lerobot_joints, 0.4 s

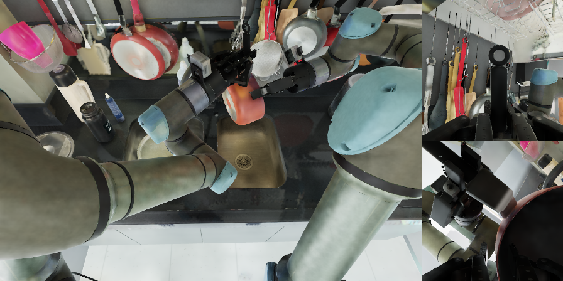R joints 71 -61 76 -25 -41 60, 515 -123 480, -36 93 -10, 61 15 -78, 30. L joints 44 -66 113 -236 -93 177, 567 -102 577, 65 -74 15, -75 -65 6, 21. Camera 73 3 922, 55 -1 -83, -2 -100 0
{"right_j1.pos": 71.2, "right_j2.pos": -60.6, "right_j3.pos": 76.0, "right_j4.pos": -24.7, "right_j5.pos": -40.5, "right_j6.pos": 59.6, "right_grip.pos": 34, "left_j1.pos": 44.2, "left_j2.pos": -66.4, "left_j3.pos": 113.2, "left_j4.pos": -235.5, "left_j5.pos": -92.7, "left_j6.pos": 176.6, "left_grip.pos": 25}

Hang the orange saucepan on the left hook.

{"right_j1.pos": 70.0, "right_j2.pos": -59.7, "right_j3.pos": 74.1, "right_j4.pos": -23.5, "right_j5.pos": -41.7, "right_j6.pos": 59.3, "right_grip.pos": 46, "left_j1.pos": 44.3, "left_j2.pos": -66.4, "left_j3.pos": 113.2, "left_j4.pos": -235.4, "left_j5.pos": -92.8, "left_j6.pos": 176.6, "left_grip.pos": 0}
